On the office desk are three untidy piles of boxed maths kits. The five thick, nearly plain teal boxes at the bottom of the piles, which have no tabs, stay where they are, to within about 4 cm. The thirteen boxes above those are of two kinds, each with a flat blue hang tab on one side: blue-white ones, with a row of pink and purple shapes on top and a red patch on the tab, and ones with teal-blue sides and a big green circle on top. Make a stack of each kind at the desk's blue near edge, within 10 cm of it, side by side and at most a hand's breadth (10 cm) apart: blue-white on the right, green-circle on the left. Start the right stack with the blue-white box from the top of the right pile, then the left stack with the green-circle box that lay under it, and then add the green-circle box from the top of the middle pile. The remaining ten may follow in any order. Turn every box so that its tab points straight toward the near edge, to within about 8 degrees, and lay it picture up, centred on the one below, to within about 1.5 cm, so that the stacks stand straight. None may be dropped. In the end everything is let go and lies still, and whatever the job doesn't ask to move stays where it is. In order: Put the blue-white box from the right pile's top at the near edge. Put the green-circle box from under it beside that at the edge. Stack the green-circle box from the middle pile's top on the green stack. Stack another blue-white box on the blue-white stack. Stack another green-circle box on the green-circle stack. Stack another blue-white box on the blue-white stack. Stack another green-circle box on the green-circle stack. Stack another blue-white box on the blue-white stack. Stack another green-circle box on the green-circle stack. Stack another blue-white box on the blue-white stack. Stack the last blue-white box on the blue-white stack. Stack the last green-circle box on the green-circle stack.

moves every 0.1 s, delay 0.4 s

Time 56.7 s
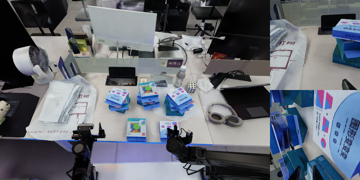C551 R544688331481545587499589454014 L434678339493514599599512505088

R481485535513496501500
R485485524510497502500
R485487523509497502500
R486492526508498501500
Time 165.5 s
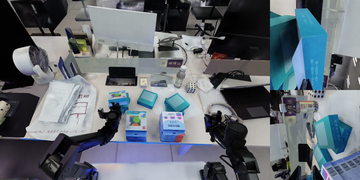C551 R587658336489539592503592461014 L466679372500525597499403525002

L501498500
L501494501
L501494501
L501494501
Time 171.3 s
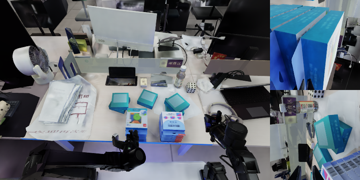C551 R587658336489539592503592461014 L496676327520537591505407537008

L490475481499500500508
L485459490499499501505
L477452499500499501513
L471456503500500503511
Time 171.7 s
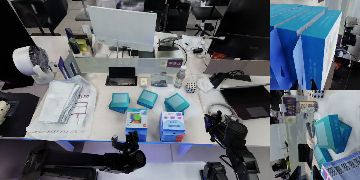C551 R587658336489539592503592461014 L495676325520536591505407536012

L480476503500500503506
L492495501500501503500
L499505499499501503500
L501503499
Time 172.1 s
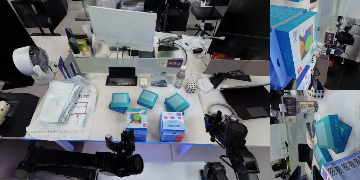C551 R587658336489539592503592461014 L492661319521536591503407536024

L501503499
L501502499
L501502499
L501502499
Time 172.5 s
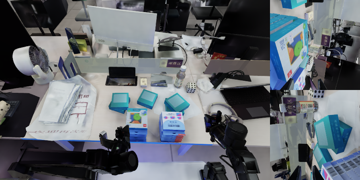C551 R587658336489539592503592461014 L486654320520535591503407536030

hold
hold
hold
hold
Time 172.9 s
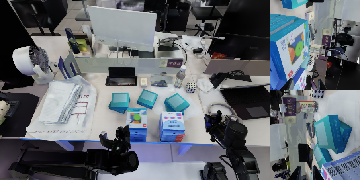C551 R587658336489539592503592461014 L486654320520536591504407536030

hold
hold
hold
hold
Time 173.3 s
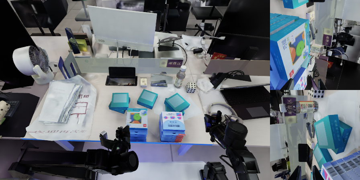C551 R587658336489539592503592461014 L487655320520537591505407536030

hold
hold
hold
hold
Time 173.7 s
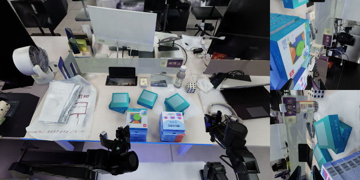C551 R587658336489539592503592461014 L487655320520537591505407537030

hold
hold
hold
hold
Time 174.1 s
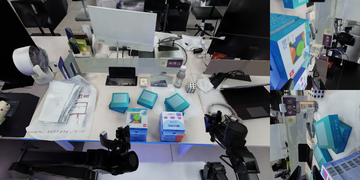C551 R587658336489539592503592461014 L487655320520537591505407537030

done
